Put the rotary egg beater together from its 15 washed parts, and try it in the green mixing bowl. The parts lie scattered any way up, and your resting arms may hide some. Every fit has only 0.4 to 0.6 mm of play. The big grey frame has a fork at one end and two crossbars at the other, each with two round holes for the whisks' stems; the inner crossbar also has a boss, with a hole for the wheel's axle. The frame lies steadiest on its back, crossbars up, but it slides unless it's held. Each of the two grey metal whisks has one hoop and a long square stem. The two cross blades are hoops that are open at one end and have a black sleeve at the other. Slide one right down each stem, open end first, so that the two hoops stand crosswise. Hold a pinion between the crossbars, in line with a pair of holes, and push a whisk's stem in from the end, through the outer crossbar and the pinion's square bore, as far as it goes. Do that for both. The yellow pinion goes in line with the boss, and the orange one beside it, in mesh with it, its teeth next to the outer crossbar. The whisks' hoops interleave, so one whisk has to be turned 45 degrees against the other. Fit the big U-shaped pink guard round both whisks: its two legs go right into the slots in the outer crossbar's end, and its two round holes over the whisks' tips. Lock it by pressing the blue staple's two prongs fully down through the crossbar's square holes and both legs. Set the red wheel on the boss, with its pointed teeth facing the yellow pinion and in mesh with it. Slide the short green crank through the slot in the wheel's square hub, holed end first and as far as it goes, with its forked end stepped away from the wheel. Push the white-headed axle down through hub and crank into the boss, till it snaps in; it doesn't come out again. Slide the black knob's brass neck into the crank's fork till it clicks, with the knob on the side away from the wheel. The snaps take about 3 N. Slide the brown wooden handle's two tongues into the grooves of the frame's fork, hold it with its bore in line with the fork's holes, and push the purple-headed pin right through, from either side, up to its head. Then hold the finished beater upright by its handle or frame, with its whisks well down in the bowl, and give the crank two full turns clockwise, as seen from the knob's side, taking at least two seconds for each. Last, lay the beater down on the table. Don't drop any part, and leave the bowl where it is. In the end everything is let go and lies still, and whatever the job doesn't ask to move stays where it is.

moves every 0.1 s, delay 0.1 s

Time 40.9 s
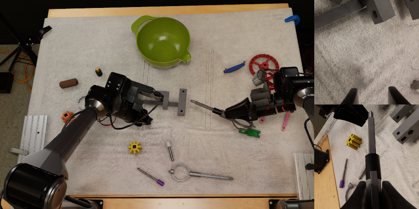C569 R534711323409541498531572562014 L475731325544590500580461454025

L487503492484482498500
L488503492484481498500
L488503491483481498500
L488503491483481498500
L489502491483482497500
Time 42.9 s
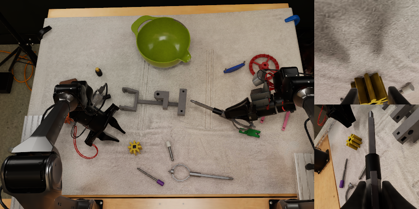C569 R534711323409541498531572562014 L455733315558578476561479576025

L497496494488487498500
L498497494488488498500
L498496493487487498500
L498497494489489498500
L499497495490490498500
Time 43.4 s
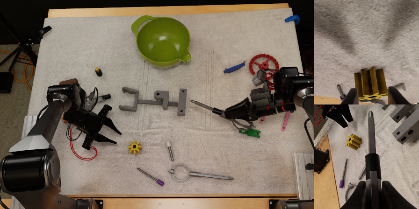C569 R534711323409541498531572562014 L453732313562574474545493589025

L500497495492492498500
L501497497494495498500
L502498497496497498500
L502498498498498498500
L502498499
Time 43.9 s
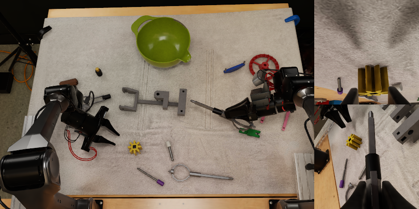C569 R534711323409541498531572562014 L452731312564572473538500592025

L502498499
L502498499
L502499499
hold
hold
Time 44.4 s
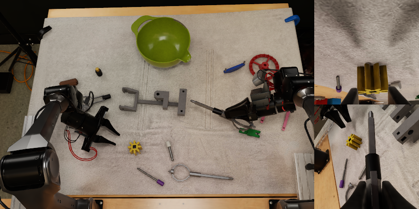C569 R534711323409541498531572562014 L452731312566571474537500593025

hold
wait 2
L508507498
L515513496
L518516495
L514512499
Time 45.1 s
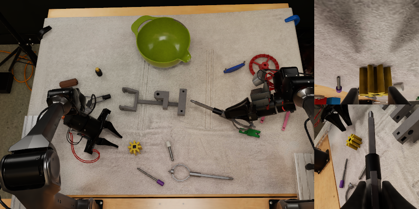C569 R534711323409541498531572562014 L454733310566570473536502593025

L511511500
L510510501
L510510499
L509509500
L508509500
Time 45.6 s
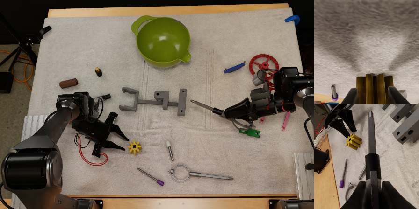C569 R534711323409541498531572562014 L459737309566570473536502593025

L507508500
L507508499
L507508499
L505506500
L504504501
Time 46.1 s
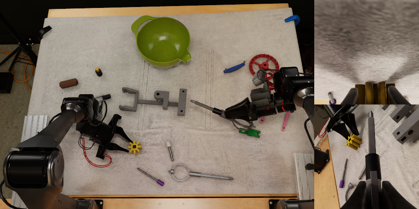C569 R534711323409541498531572562014 L461740308566570474536502593025

L502502502
L502502501
L502502501
L501502501
L501502501
hold
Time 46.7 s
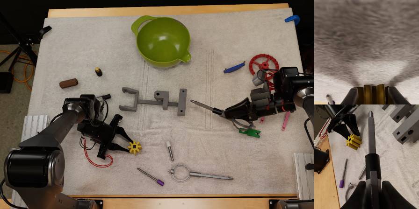C569 R534711323409541498531572562014 L462740308566570474536501593025

hold
hold
hold
L500500500500501499475
L500500500500501499475
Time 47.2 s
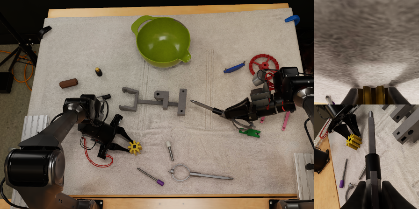C569 R534711323409541498531572562014 L462740309566570474536501593022

L500500500500501500482
L499499501500500500482
L499499501500500500482
hold
hold
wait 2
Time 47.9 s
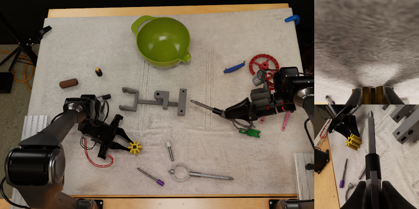C569 R534711323409541498531572562014 L462740309566570473537501593018

R501502502 L500493501
R501505504502499499490 L500487500
R503509509505496499490 L501477502503502500490
R504513512507495498490 L503469504506504499490
R506519516509493497490 L506471509511509497490
R508523518509492495490 L509476511515513496490
